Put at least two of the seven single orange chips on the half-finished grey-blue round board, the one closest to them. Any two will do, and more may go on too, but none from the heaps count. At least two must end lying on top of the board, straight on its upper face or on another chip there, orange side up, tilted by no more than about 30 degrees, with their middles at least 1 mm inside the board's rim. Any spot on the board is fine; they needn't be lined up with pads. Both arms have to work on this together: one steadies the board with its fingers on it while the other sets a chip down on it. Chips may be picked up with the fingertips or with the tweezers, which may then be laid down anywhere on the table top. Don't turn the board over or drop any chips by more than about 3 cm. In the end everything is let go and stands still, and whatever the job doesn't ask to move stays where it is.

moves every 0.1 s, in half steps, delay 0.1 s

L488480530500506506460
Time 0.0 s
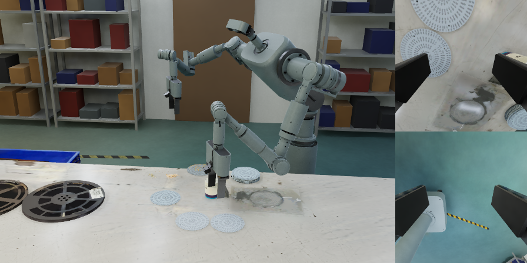C520 R470670800500600504465496594088e490626872 L518690598497600500469499595088e581670616

R504500495 L479462559498514512460
R504500495 L474456567497516514460
R501500496 L476456568498516512460
L476458568497514514471
L476458570497514514488
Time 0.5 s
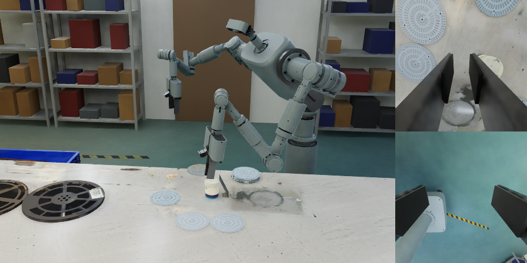C520 R470670800500600504465496594088e490625872 L510678614483599500480497598013e576669622

L476458570498516512500
L474456567497516514500
L489476538497510508500
L503498510
L506506500
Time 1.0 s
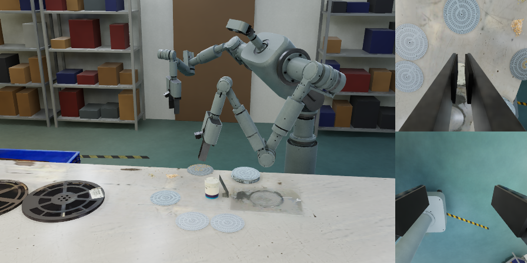C520 R470670800500600504465496594088e490625872 L505669627474597500490497599008e571667627

L504506499
L506506500
L506504500
L504504501
L502502501
hold
L498508506e504502501
L495526521497500501500e516512508
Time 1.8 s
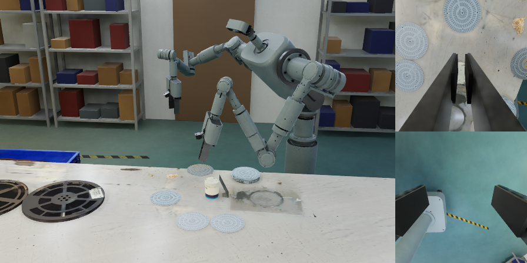C520 R470670800500600504465496594088e490625872 L505670628474597500490497599008e573668628

L492550546493500502500e533524516
L493572569493504502500e548532521
L497584592492508506500e560538528
L506590615493508508500e572540531
L519590634497512509500e577538535
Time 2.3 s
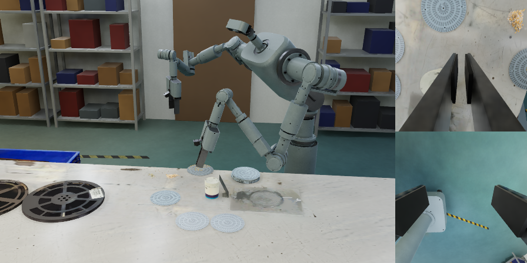C520 R470670800500600504465496594088e490625872 L502688648468595495493504600008e585675633

L532582645500516511500e580534537
L541568644505516510500e577528535
L544550630505516510500e565520531
L541532606506514508500e549514524
L528518565505508504500e531506515
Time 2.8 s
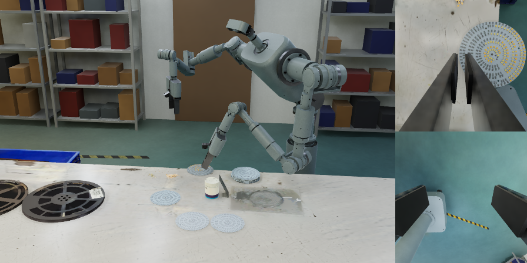C520 R470670800500600504465496594088e490625872 L511703684457590503507500600008e602682641

L512508525e510502508
L503502503
hold
hold
hold
R500500500500500500460 L500502500
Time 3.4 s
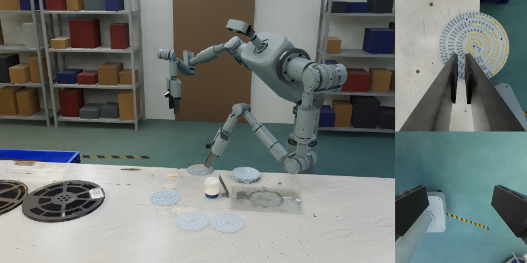C520 R470670800500600504465496594088e490625872 L512704686457590504508500600008e605683643

R500500500500500500460 L500504500
R500500500500500500460 L500504500e516502527
R500500500500500500471 L500506500e520502533
R500500500500500500485 L501506503
R500500500500500500495 L502506501
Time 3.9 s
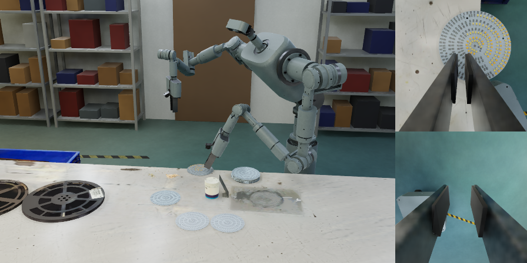C520 R470670800500600504465496594026e490625872 L512705686457590504508500600008e608683646

Re497486508 L500506500
Re497482508 L500506500e512500521
L502504501e515500524
L504506501
L500506500
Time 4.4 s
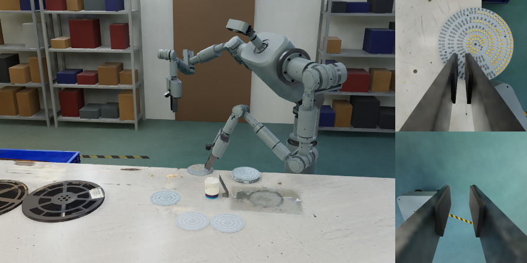C520 R470670799500600504464496593025e490624873 L512706686457590504508500600008e610683649

L500506500
L500506500498498499500
L500504500e507500515
Re497484508 L500504500e510500514
Re497482508 L502506501
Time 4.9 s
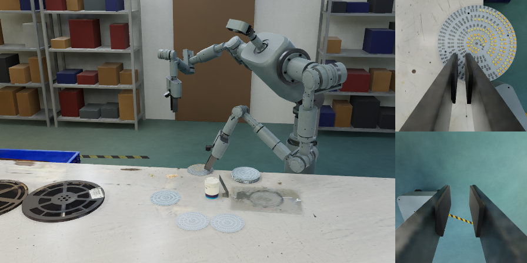C520 R470670799500600504464497593025e490623873 L512707686457590503507501600008e611683650

L500506500
L500506500
L500506500
L500506500
L501504498
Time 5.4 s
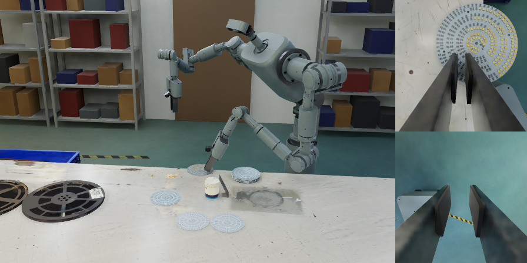C520 R470670799500600504464496593025e490621874 L512709686457590503507500600008e612683650

L503504499
Re497484508 L502506501
Re497482508 L500506500e507500509
L500504500e507500511
L502504501
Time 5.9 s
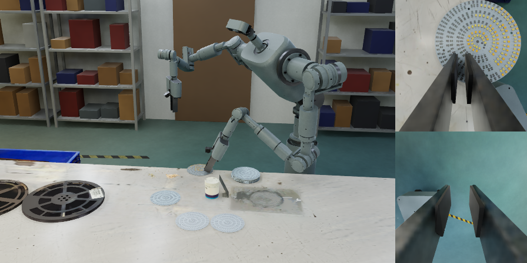C520 R470670799500600504465496593025e489620875 L512710686457590503507500600008e613684651

L500506500
L500500500
L500500500
hold
hold
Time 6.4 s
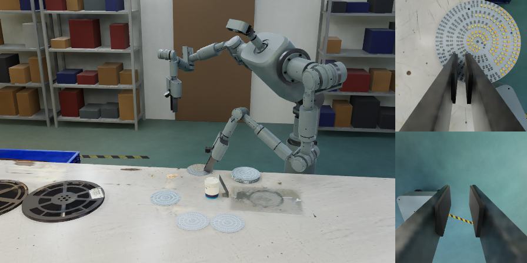C520 R470670799500600504464496593025e489620874 L512710686457590503507500600008e613683651

hold
L500502500
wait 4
R496502492e498504495
R483510469496506499500e490514475
R467520436490512499500e480526453
R457530404488516498500e475538427
R454540378489520496500e469544402
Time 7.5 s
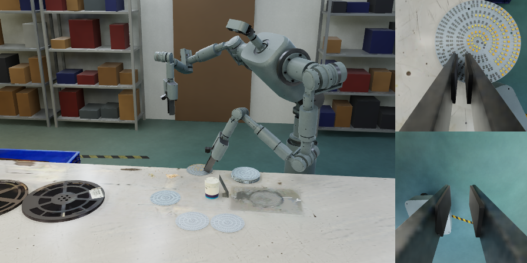C520 R463674787501600498473502596025e486624864 L512710686457590503507500600008e613683651

R455548355489522494500e470546381
R463556341490522492500e474544364
R473562329492522493500e482540352
R488564322498520493500e491534338
R507564322502518494500e503524334
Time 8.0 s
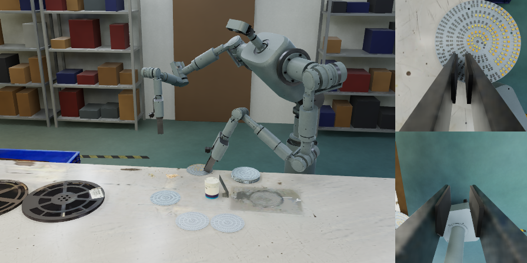C520 R453690744505599491496509599025e481634829 L512710686457590503507500600008e613683651

R525562326503516497500e515516336
R537558339504512499500e527506344
R549552354508510501500e535496353
R554542375509506503500e540490368
R553532396507504505500e541488389
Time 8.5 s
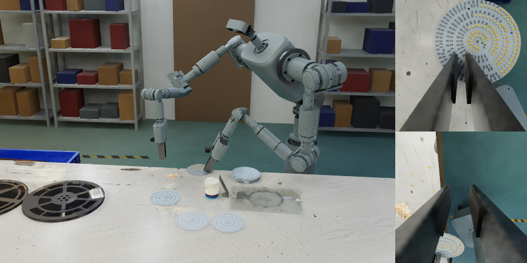C520 R461706704503600496508503600025e486636791 L512710686457590503507500600008e613683651

R549522415507502505500e537486411
R538514439505500504500e529488434
R523508466e518494466
R510502489e507498487
hold
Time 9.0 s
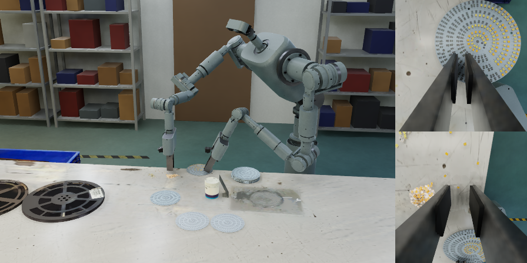C520 R469709691500600500510500600025e493634774 L512710686457590503507500600008e613683651

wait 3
R501502498501500503495
R501504498501500503495
R498504499500500500493
R499504497500500500493
R501506498500500500495
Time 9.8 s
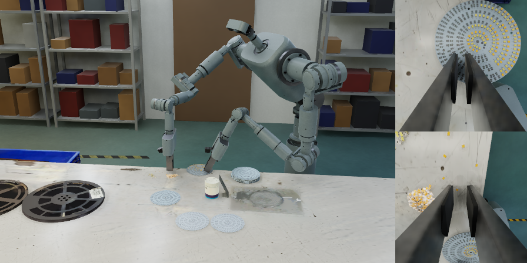C520 R469710691499600501510499599015e493634774 L512710686457590503507500600008e613683651

R501506498
R500504500
R501504498
R501504498
R500504500
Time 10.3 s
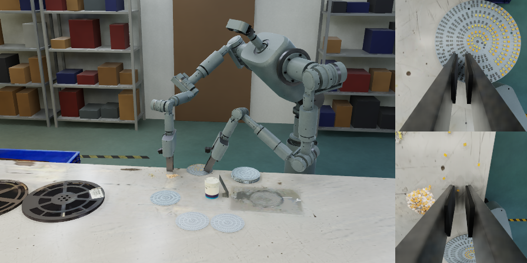C520 R469711690499600500510500599013e494634773 L512710686457590503507500600008e613683651

R500504500
R500504500
R500504500
R500504500
R500504500
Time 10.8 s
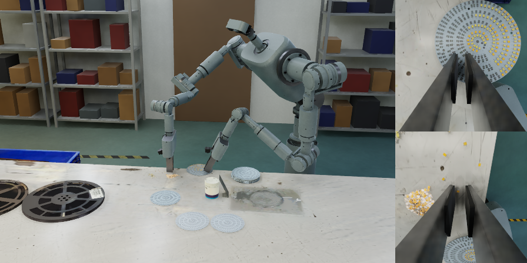C520 R469712691500600500510500599013e494634773 L512710686457590503507500600008e613683651

R501504498e496492501
R500500500
R500500500
hold
R503500499
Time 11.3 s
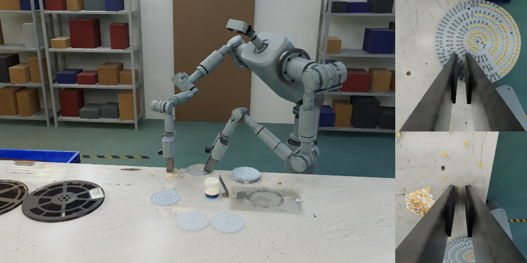C520 R469712690499600500510500600013e493633773 L512710686457590503507500600008e613683651

R500498500
hold
R500500500500500500495
R500502500500500500495
R500502500500500500495
R500500500500500500495
hold
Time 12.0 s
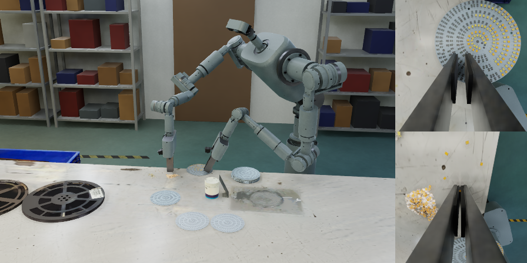C520 R469712690499600500510500600002e493633773 L512710686457590503507500600008e613683651

hold
R500496500
R500490500500500500506
R500478500
R500468500
R498480499
R498494499
